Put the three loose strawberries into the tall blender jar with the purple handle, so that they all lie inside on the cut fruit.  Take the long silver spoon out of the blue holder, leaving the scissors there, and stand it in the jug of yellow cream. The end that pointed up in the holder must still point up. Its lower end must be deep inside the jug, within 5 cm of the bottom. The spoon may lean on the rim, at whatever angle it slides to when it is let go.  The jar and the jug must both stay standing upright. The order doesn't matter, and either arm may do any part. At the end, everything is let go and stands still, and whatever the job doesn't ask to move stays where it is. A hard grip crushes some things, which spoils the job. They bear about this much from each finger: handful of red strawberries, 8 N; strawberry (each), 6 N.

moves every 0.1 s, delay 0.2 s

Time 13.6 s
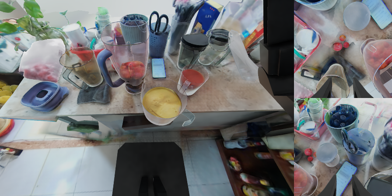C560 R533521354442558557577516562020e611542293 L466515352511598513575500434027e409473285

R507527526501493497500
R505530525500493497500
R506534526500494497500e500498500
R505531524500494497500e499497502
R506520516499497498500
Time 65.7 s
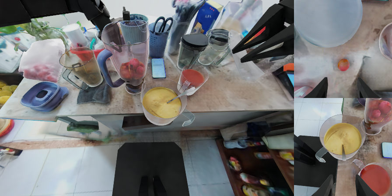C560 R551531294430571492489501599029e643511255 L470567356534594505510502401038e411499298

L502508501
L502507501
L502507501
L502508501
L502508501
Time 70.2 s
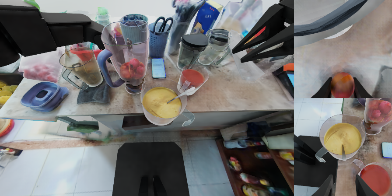C560 R551531294430571492489501599029e643511255 L469592356535594505511501401026e412511300

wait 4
L500476500
L500452500
L499432503
L499424505504501500500
L494431501
L492435500e490471487
L495435497e490472486
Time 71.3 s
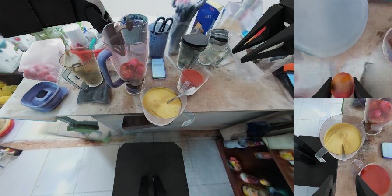C560 R551531294430571492489501599029e643511255 L472566356536593504510500401026e412500298

L501433495503498498500
L506431489505497499500
L508433484505496499500
L515442474504496499500
L520449469504495499500
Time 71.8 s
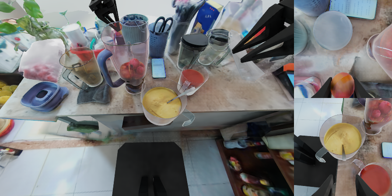C560 R551531294430571492489501599029e643511255 L475538353535593507516501401026e410486293

L522465464504496499500
L522479465505495499500
L520490465504495499500
L513492471503498500500
L510493476503499500500
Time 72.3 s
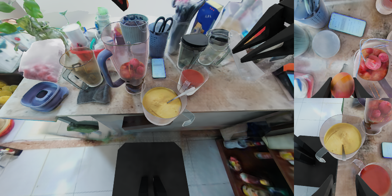C560 R551531294430571492489501599029e643511255 L486525341536592517530506405026e408476286

L508494481503496499500
L508495480502498499500
L507495482502499500500
L505495486
L505494487502500500500
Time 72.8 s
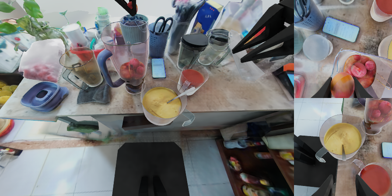C560 R551531294430571492489501599029e643511255 L492525334535591522536508407026e408473284

L504494489502499499500
L504494489
L504494488502500500500
L504493489502499500500
L504493490
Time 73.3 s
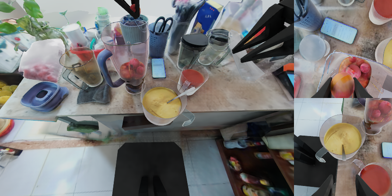C560 R551531294430571492489501599029e643511255 L494525331535591524540509409026e408472283

L503494492
L502494495
L501494495
L501494495
L501494495
L501496496
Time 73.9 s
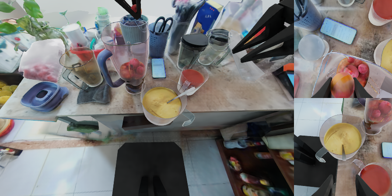C560 R551531294430571492489501599029e643511255 L494524330535590525540509409026e408471283

L500498498
hold
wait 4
L501515500499501500500
L502530501499503500500
L501535500498503501500
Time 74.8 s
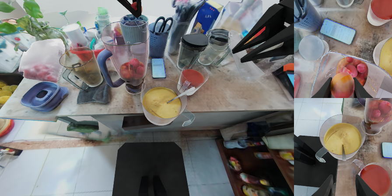C560 R551531294430571492489501599029e643511255 L495523329536590525539510408026e408471283

L498545498495501501500
L499545499497501501500
L498541497497500501500e498525514
L497538497496500501500e498525513
L499533497497500500500
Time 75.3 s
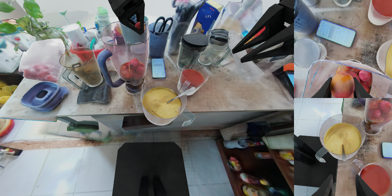C560 R551531294430571492489501599029e643511255 L496538330537590525536511408026e408476287

L499527499
L498525498
L497522497497500501500
L497520498497499501500
L497517499
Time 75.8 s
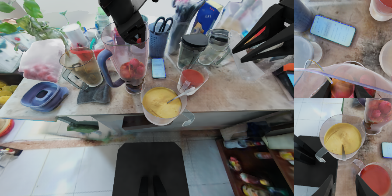C560 R551531294430571492489501599029e643511255 L496546329537590524536510407026e408482290

L497519499
L497519498
L497519498
L498518498
L498516498
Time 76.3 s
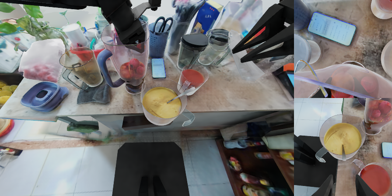C560 R551531294430571492489501599029e643511255 L496550329537590524536510407026e408484291

L498513498e498511504
L498511498498500501506e498510503
L499510498498500500506
L499507499499500500505
L498507499
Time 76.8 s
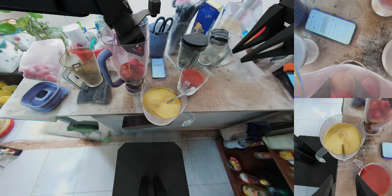C560 R551531294430571492489501599029e643511255 L496552329537590523536509407030e408486292

L498507498
L499504499
hold
hold
hold
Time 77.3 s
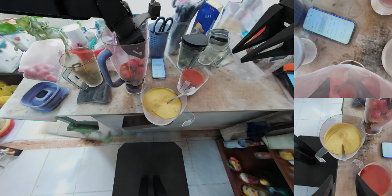C560 R551531294430571492489501599029e643511255 L496554329536590523536509407031e408486291

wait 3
L500481500
L500461500
L502443504
L501435508504499499500
L500438509504499499500e496482487
L500441508504499499500e497486489
L502441506502498497500
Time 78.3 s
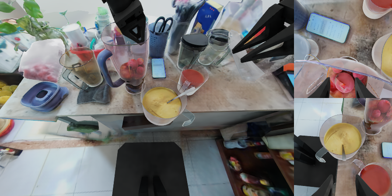C560 R551531294430571492489501599029e643511255 L496535327534592520534508406031e408479288

L500439506503498498500
L500457507504499498500
L501478506503499499500
L501493503
L501495502
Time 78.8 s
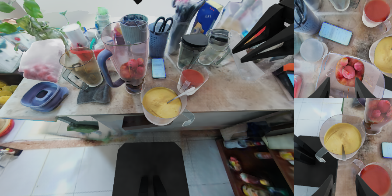C560 R551531294430571492489501599029e643511255 L495516328537590522536508407031e407474284

L501495502
L502495501
L501495501
L501496500
hold
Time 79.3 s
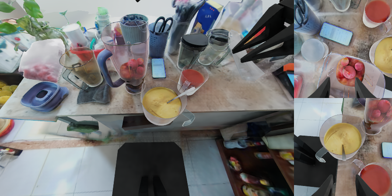C560 R551531294430571492489501599029e643511255 L496515329537590522536508407031e407474284

hold
hold
hold
hold
hold
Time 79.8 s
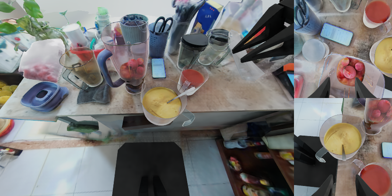C560 R551531294430571492489501599029e643511255 L496515329537590523536509407031e407473284

hold
hold
hold
hold
hold
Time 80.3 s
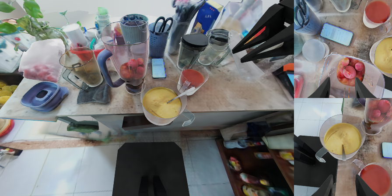C560 R551531294430571492489501599029e643511255 L496515329537590523536509407031e407473284

hold
hold
hold
hold
hold
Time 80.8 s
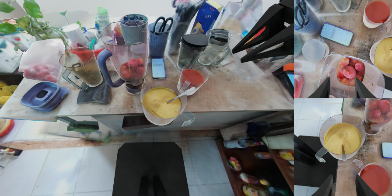C560 R551531294430571492489501599029e643511255 L496515329537590523536509407031e407473284

done
